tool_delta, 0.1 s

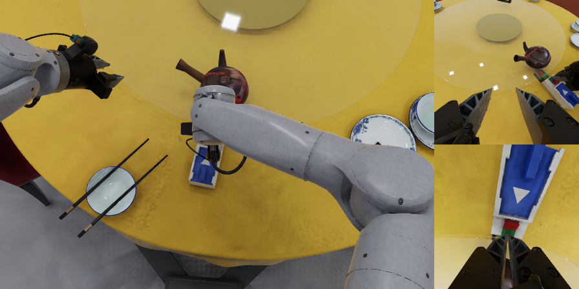R -10 884 321, -4 97 23, -100 -4 -1, 0. L -224 748 407, 42 79 44, 73 -1 -69, 43. Camera 940, 0 95 31, 100 0 0

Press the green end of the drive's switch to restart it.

R502500501500501500500 L500500500500500500499
